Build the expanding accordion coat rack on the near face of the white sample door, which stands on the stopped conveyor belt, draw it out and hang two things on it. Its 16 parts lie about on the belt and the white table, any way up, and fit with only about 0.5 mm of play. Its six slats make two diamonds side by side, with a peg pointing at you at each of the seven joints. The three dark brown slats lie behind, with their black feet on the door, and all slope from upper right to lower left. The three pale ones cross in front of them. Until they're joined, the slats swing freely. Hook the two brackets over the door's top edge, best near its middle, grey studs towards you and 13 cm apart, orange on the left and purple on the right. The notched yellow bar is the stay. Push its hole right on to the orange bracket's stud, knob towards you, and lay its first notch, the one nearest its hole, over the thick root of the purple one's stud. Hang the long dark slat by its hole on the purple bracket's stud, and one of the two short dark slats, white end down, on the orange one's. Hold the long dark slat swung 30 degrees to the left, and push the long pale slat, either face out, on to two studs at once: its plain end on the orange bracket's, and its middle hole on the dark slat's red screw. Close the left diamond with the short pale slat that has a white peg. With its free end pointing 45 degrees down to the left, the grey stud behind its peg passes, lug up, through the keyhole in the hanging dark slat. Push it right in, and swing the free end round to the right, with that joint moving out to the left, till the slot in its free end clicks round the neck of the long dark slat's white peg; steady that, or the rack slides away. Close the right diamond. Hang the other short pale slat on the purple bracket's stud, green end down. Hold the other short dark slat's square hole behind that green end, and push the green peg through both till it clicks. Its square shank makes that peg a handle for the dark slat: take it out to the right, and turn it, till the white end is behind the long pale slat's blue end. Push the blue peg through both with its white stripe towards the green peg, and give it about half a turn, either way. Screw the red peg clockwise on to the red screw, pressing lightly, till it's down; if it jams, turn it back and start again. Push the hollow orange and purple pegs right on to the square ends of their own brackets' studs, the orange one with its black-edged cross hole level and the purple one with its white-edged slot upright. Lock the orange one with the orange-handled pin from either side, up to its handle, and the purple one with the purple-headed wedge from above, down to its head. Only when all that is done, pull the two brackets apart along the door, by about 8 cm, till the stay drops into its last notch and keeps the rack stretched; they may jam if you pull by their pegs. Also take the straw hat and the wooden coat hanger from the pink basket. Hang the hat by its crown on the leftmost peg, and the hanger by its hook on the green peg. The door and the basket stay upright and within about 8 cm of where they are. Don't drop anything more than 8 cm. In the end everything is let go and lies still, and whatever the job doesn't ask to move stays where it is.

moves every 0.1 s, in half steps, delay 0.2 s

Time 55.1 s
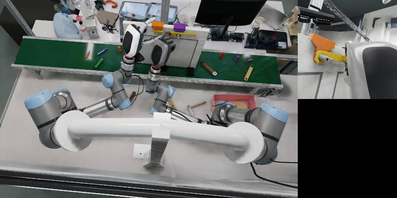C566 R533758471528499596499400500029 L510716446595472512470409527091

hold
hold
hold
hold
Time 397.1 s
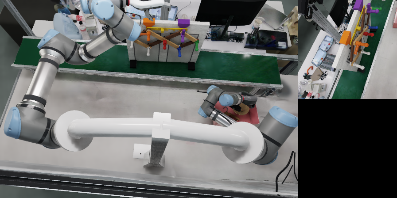C566 R674872401495599509592501539081 L513700454541591494585464538080

R364430485529516525490
R363434499532518530490
R360436508532518530490
R360440521533520534490
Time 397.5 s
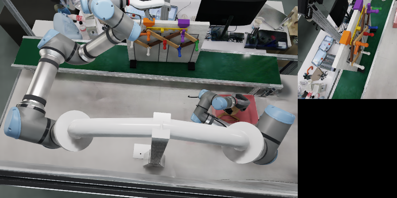C566 R650860397482594528595509531081 L513700454541591494585464538080

R360442529530520538490
R361446539529522542490
R360448543527522541490
R361450548525522541490
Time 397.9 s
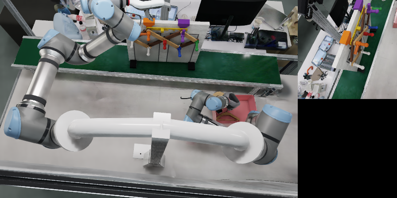C566 R625849402467581549594525522081 L513700454541591494585464538080

R361450550525522543490
R363452552522522544490
R362452554521522544490
R361454552518520545490
